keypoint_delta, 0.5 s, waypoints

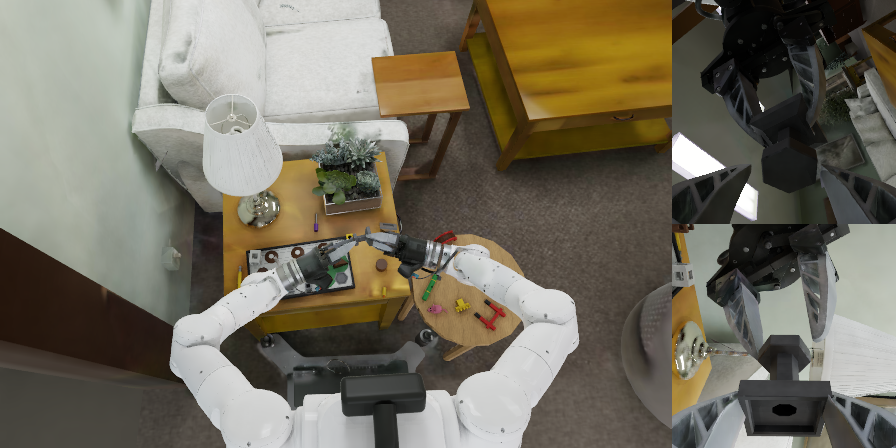R 93 1182 479, -96 1 28, -2 -100 -3, 44. L 32 1183 463, 88 -18 44, -9 85 52, 42. Camera 1433, -1 92 40, 100 1 0

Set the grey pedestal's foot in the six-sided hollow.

R451503474561593517507632508 L427512440455505550439498592
